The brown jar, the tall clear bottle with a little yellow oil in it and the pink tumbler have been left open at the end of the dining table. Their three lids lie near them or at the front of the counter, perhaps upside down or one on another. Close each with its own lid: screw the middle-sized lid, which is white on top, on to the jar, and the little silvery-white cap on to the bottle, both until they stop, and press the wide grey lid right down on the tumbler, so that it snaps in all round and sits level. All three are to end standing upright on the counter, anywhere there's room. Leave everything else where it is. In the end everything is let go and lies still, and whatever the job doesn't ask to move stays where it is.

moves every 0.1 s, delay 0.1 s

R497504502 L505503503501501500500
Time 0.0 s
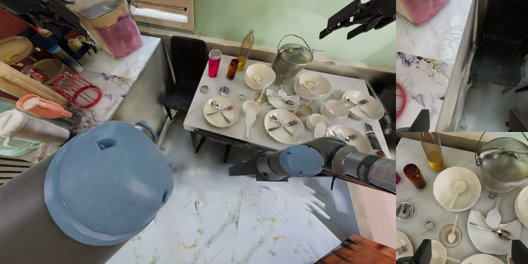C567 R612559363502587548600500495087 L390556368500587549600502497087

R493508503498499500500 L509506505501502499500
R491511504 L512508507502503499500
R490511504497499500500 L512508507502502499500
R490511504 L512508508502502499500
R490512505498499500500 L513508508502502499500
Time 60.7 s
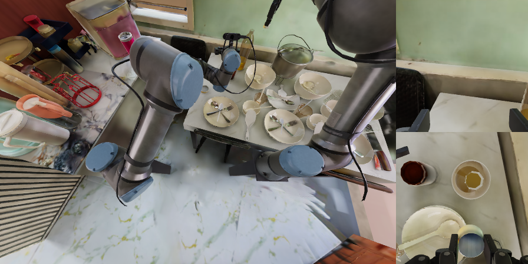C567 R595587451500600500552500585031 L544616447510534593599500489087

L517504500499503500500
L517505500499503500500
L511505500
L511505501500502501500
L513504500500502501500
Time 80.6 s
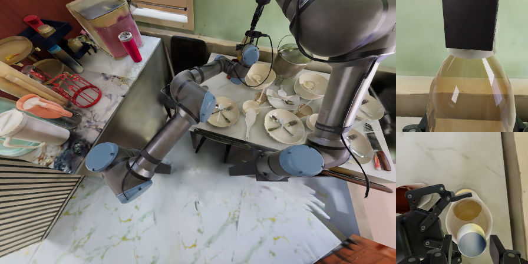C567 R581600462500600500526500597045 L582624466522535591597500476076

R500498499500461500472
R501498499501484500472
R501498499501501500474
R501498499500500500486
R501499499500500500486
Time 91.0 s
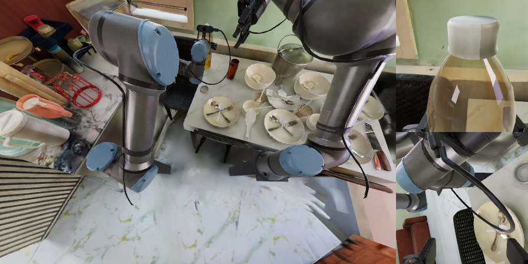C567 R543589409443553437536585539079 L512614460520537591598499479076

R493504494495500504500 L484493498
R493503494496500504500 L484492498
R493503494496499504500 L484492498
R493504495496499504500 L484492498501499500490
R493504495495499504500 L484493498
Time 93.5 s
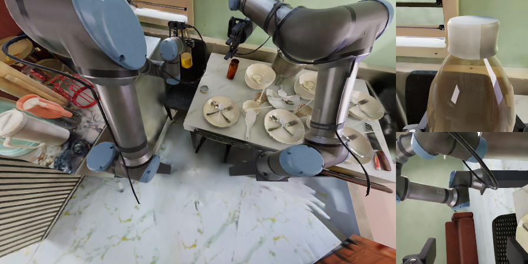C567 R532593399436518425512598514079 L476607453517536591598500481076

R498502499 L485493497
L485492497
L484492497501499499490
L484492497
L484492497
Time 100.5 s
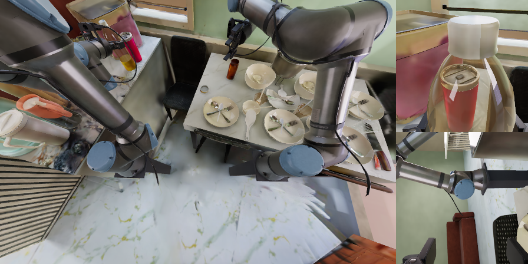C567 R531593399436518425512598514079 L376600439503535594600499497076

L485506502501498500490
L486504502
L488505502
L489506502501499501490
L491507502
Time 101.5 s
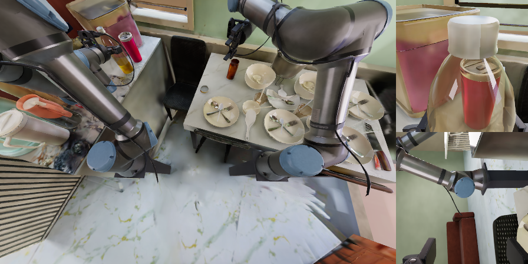C567 R531593399436518425512598514079 L368607440500534594600499501076

L496502501
L498502501
L499503501
L499503501
L499503501
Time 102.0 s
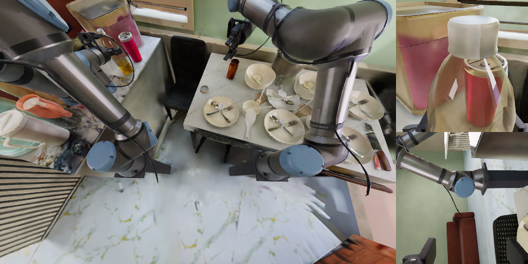C567 R531593399436518425512598514079 L366609440499534594600499502076

L499503501
L499502501
L499502501
L499501501
L499501501
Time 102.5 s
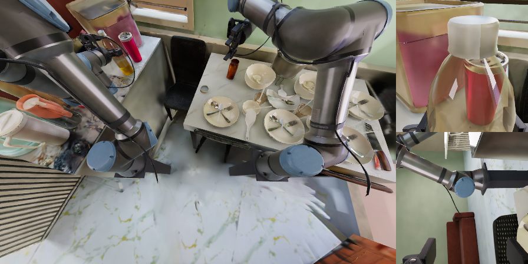C567 R531593399436518425512598514079 L366611440499534594600499502076

L499500500
L499501500
hold
L500502501
L500501500
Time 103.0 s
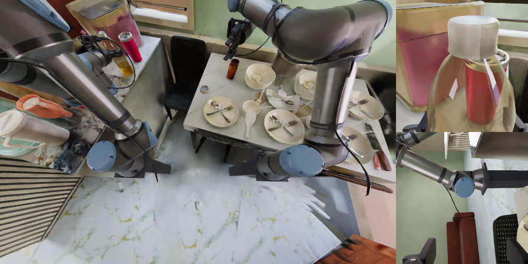C567 R531593399436518425512598514079 L366612440499534594600499502076

L500502500
L500501500
L500502501
L500502501
hold
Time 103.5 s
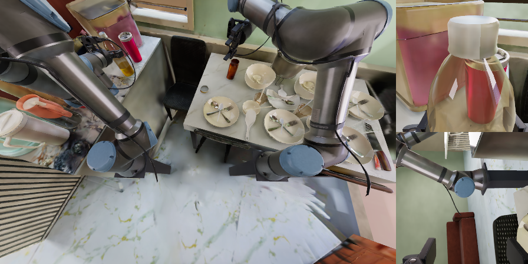C567 R531593399436518425512598514079 L366612440499534594600499501076

hold
hold
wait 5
L500501500500499500514
L500500500500499500511
L500500499500499500511
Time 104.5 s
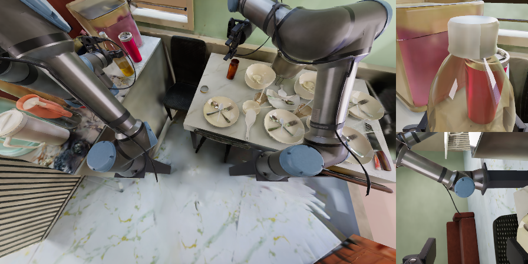C567 R531593399436518425512598514079 L366613440498534594600499502083

L500499499
L500496493
L500493488
L500493488
L500494489
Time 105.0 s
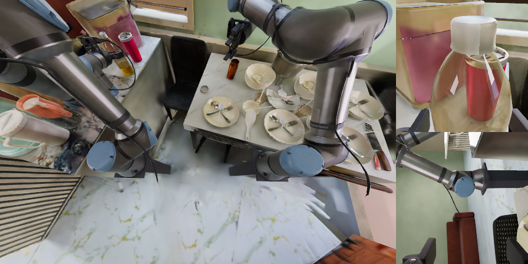C567 R531593399436518425512598514079 L366612437498534594600499502087

L500494488
L500493484
L500494488
L503495489498501501500
L507496489497502501500
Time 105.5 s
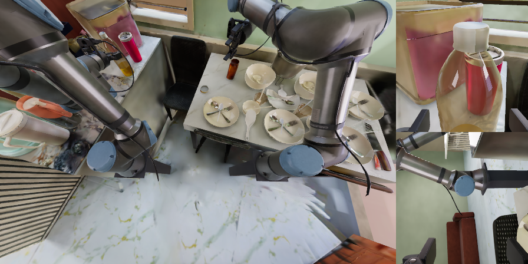C567 R531593399436518425512598514079 L367610431498534594600499502087

L509496486496502501500
L509496486496502501500
L505497491497501501500
L507498494498501502500
L511500495498501501500
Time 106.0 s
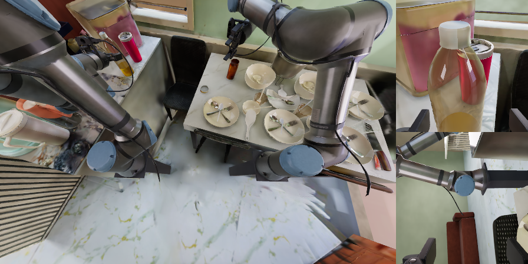C567 R531593399436518425512598514079 L370609426500540592600500500087

L516500493496502502500
L515500493496502501500
L515500493496502502500
L515501493497502501500
L516501493496502502500
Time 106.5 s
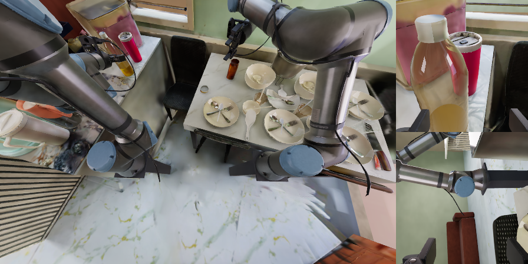C567 R531593399436518425512598514079 L377610423502545589600502497087

L511500496
L511500497497501501492
L512501497498501501492
L516502496497501501493
L516502496497501501500
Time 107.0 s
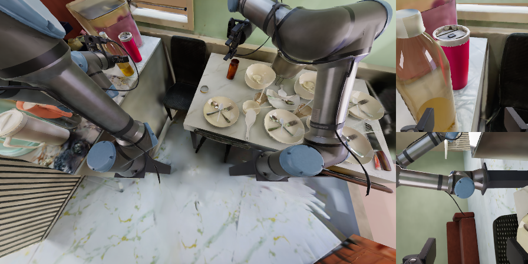C567 R531593399436518425512598514079 L382611421503550587600504495079

L516502497497502501500
L516501496497502501500
L516502496497502501500
L516501496497501501500
L511501498
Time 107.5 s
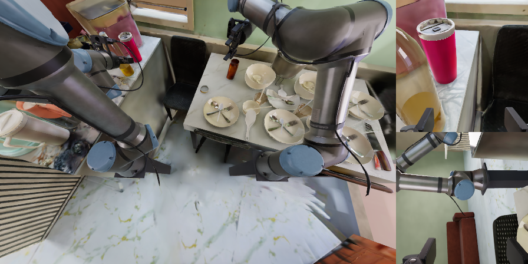C567 R531593399436518425512598514079 L390612419504554584600504492079

L512501498498501501500
L513502498497501501500
L517502497496502501500
L516502498497502502500
L516501498497502502500
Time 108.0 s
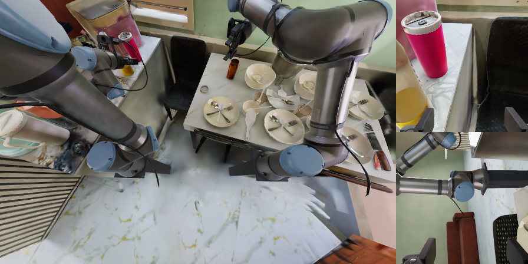C567 R531593399436518425512598514079 L396614418505559581599505490079

L516502498497501502500
L516501498497501501500
L516502498497501501500
L511500499
L511500499498501501500
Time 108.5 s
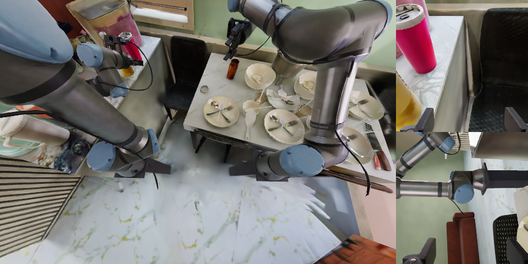C567 R531593399436518425512598514079 L403616417506563577599507488079

L512500500498502501500
L516502499497502501500
L516502499496502501500
L516502499496501501500
L516501499497502501500
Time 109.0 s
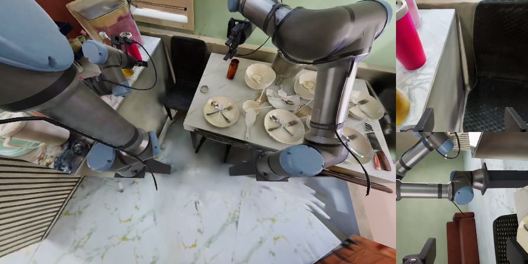C567 R531593399436518425512598514079 L409617416507567574599507485079

L516502499497502501500
L516502499497502501500
L511500500498501501500
L511500499498501501500
L512501499497501502500
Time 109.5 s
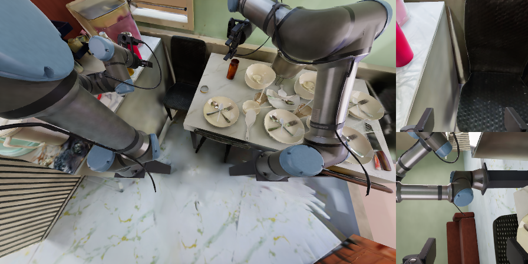C567 R531593399436518425512598514079 L415619415507571570598507482079

L516502499496502502500
L516502499496502502500
L516502499496502501500
L516502499496502501500
L516503500496502501500
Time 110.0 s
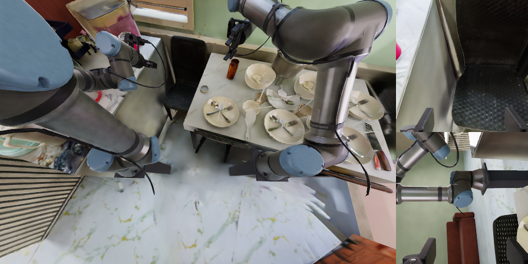C567 R531593399436518425512598514079 L422620414508576565597508479079

L516503499496502501500
L511502500497501501500
L511502500497501501500
L512502500497501501500
L516503499496502501500
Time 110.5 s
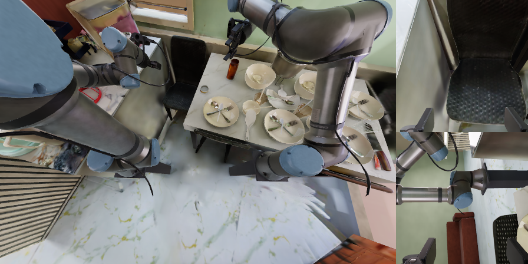C567 R531593399436518425512598514079 L428622414508580560597509476079

L516503499495502501500
L516504499495502502500
L516504499495502502500
L516504499496502502500
L516503500496502501500
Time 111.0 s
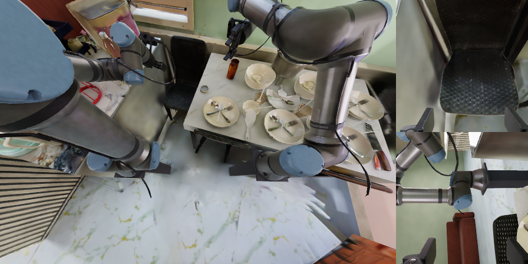C567 R531593399436518425512598514079 L435624413508584553596509472079

L511502500
L511502500497501501500
L513502499497501501500
L517503499495502501500
L516504499496502501500
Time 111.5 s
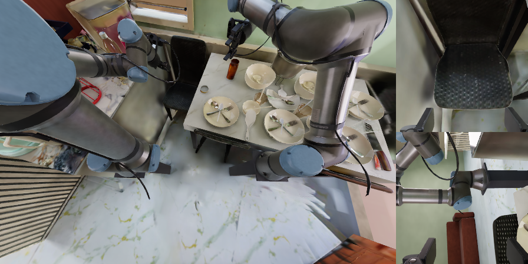C567 R531593399436518425512598514079 L442626412508587548595509469079

L516504500496502501500
L516504499496502501500
L516503500495502501500
L516503499495502502500
L511502500497501501500
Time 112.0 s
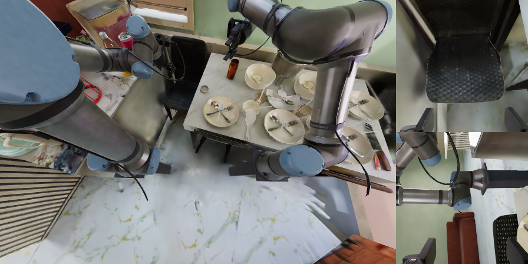C567 R531593399436518425512598514079 L449628411507591541594508466079

L511502499498501501500
L512503500497501501500
L517504499496502501500
L516504500496502501500
L516504499496502501500
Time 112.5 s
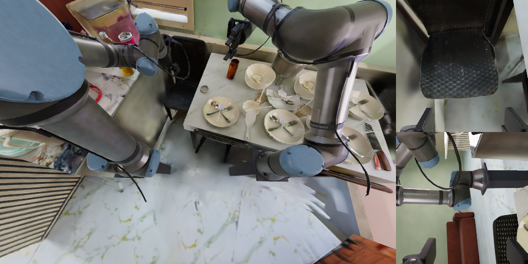C567 R531593399436518425512598514079 L455630410507593536593507463079

L516504499496502501500
L516504499496502501500
L516504499497502501500
L512502500
L512502500498501501500
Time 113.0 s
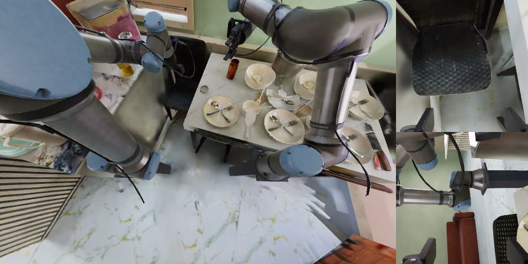C567 R531593399436518425512598514079 L461632409506595530591507460079

L513502500497501501500
L516504499496501501500
L516504499496501501500
L516504499497502501500
L516503499497502501500
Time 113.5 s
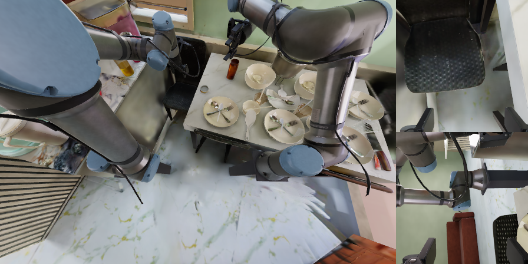C567 R531593399436518425512598514079 L468634409505597525591506458079

L516504499497502501500
L516504499496501501500
L512503500
L511502499498501501500
L513503500498501501500
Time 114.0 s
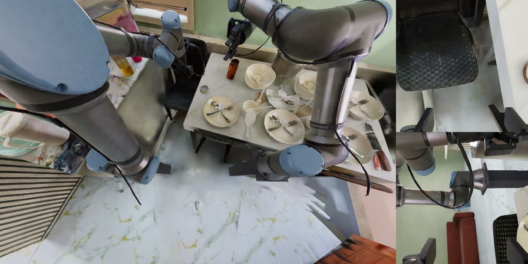C567 R531593399436518425512598514079 L474635408504598520590505456079

L516504499497502501500
L516504499497501501500
L516504499497501501500
L517504499497501501500
L517504499497502500500
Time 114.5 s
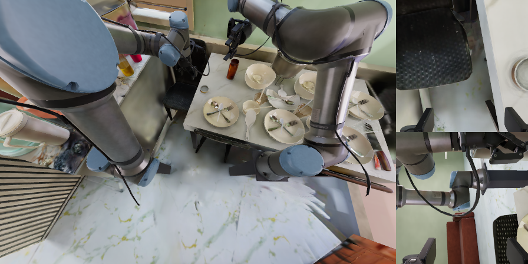C567 R531593399436518425512598514079 L481638407503599515589504454079

L516504499498502500500
L512503500
L512503500498501501500
L513503499
L516504499497501501500
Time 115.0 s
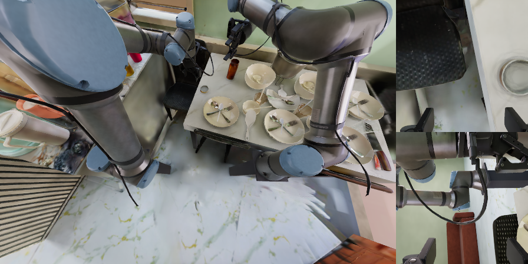C567 R531593399436518425512598514079 L487639406502599511588503452079

L516504498
L516504499497501501500
L517504499
L517504500497501501500
L516504499
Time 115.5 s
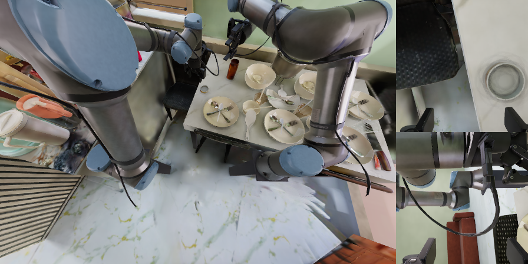C567 R531593399436518425512598514079 L494642406501600507587503451079

L511503499498501500500
L510503499499501500500
L511503500498501500500
L512504500
L511504500499501501500
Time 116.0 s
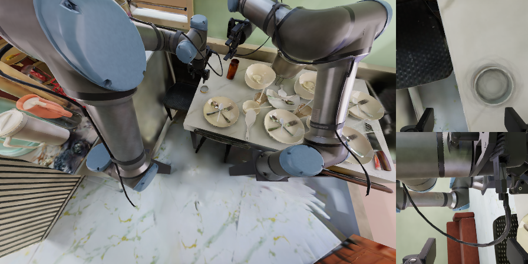C567 R531593399436518425512598514079 L499643405501600504586501450079

L510503499
L509503500499501501500
L507502500
L507502500
L507502500499500500500
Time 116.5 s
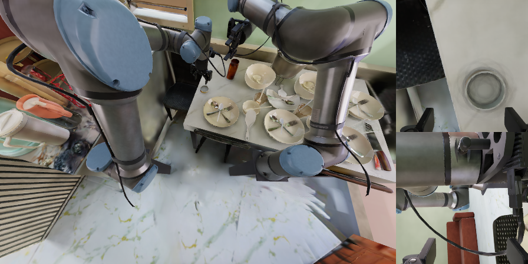C567 R531593399436518425512598514079 L502645405500600503586502449079

L507502500
L506502500
L505501500
L505501500
L505500501500501500500
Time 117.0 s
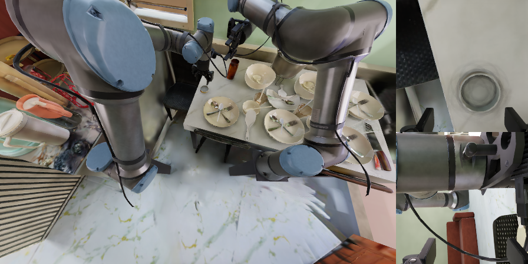C567 R531593399436518425512598514079 L504646404499600502586501449079

L504501500
L503500501
L502501500
L503501500
L503502500
L503502500
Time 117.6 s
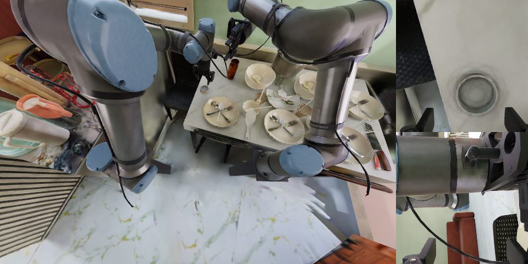C567 R531593399436518425512598514079 L505646404499600501585501448079

L503502501499500500500
L503502501
L503502501
L502502501
L503501501
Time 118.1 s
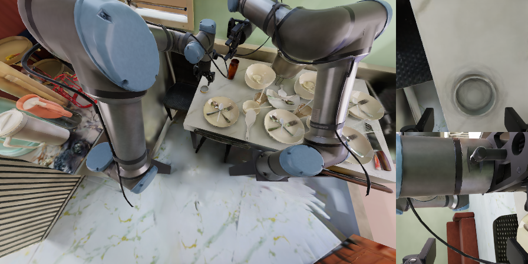C567 R531593399436518425512598514079 L506648404499600500585501448079

L503501501
L503500501
hold
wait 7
L501505499
L502509498
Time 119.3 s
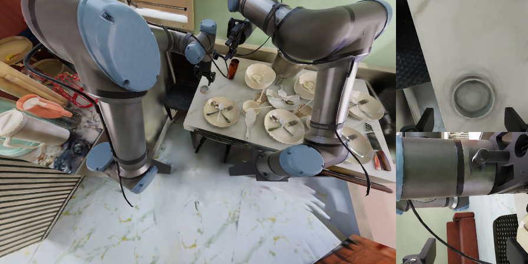C567 R531593399436518425512598514079 L507648404499600501585501448079

L503513497
L502513497
L502512498
L501511498
L501510498499500499500
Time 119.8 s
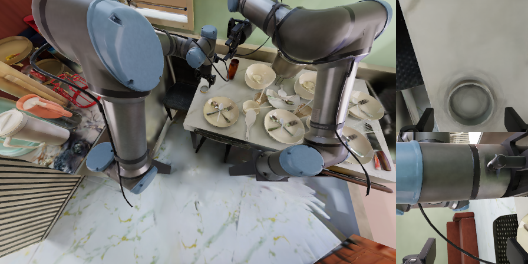C567 R531593399436518425512598514079 L508653404499600501585501448079

L501509498
L500506499
L499505500
L499506500
L499507500
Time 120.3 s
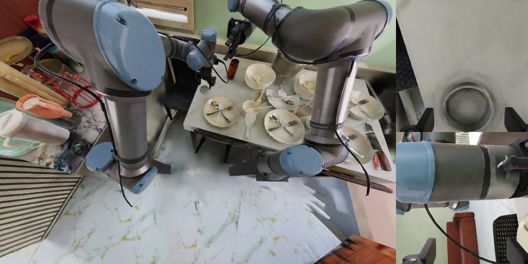C567 R531593399436518425512598514079 L509656403500600500585500448079

L499506499
L499505499
L499505499
L499505499
L499505499
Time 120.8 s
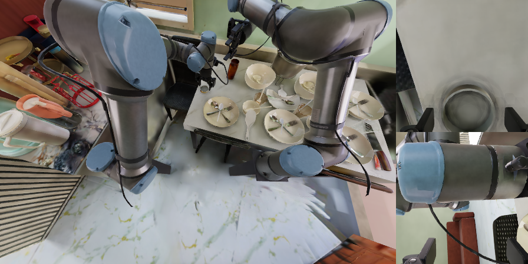C567 R531593399436518425512598514079 L509658403500600500585500448079

L499504499
L499504499
L499504499
L499504500
L499503500
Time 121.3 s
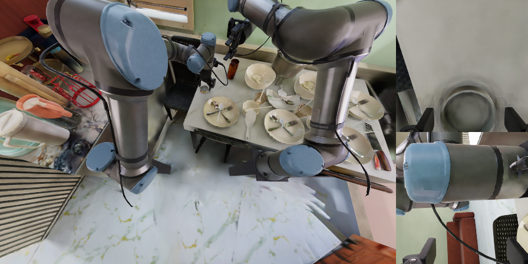C567 R531593399436518425512598514079 L509659403500600500585500448079

L499502500
L499502500
L499503499
L499504499
L499504499
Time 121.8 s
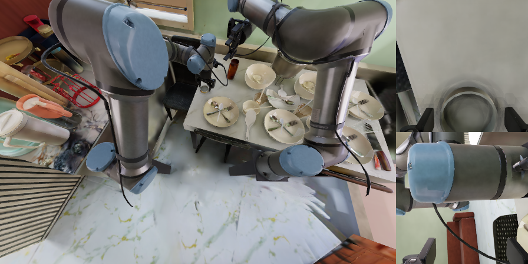C567 R531593399436518425512598514079 L509660403500600500585500448079

L499504500
L499502500
L499501500500500500469
L499500500500500500469
L499500500500500500470
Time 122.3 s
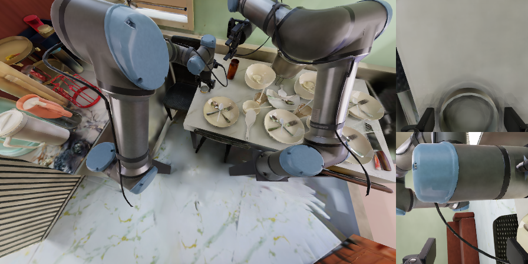C567 R531593399436518425512598514079 L509661403500600500585500448062

L499500500500500500486
L499500500500500500486
L499500500500500500486
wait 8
L500494500501500500490
L501489501502500499490
L502482501507501495490
L503479500511501492490
L503478499516501489490
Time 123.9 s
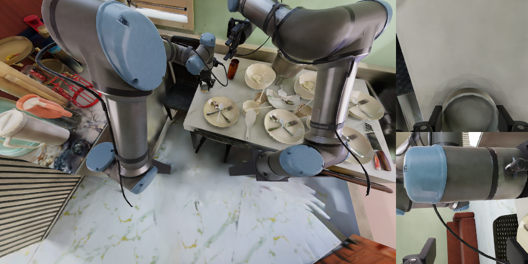C567 R531593399436518425512598514079 L509657403506600507585499447062

L504479500517501488490
L504477498518502487490
L505474498518502487490
L506471496519501487490
L507470496519501487490
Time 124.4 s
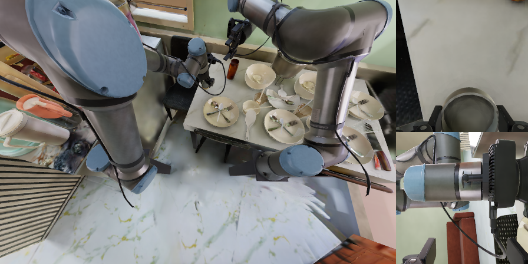C567 R531593399436518425512598514079 L512647403525591534583497445062

L508467495518501487490
L509466494518502487490
L509464494518502487490
L509464493518502487490
L510463493518501487490
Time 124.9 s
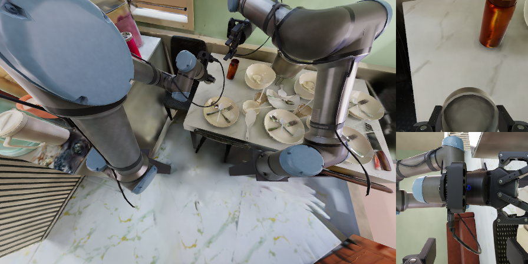C567 R531593399436518425512598514079 L515631400543570557581496442062

L510464492518501487490
L510465492519502487490
L509467492518502487490
L510468493518502487490
L509468493518501487490
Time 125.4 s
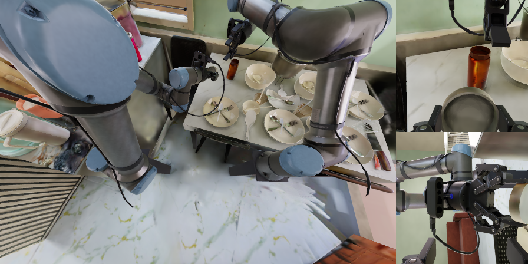C567 R531593399436518425512598514079 L520615397557540572579497439062

L509469493518502487490
L508470493518502487490
L508472493518502487490
L508472493518501487490
L508474494517501487490
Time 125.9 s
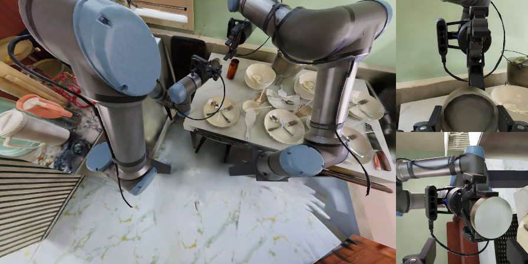C567 R531593399436518425512598514079 L523601394564505577577499436062

L507476495516501488490
L505483496512501491490
L503489497509501494490
L502495499504501497490
L501498500
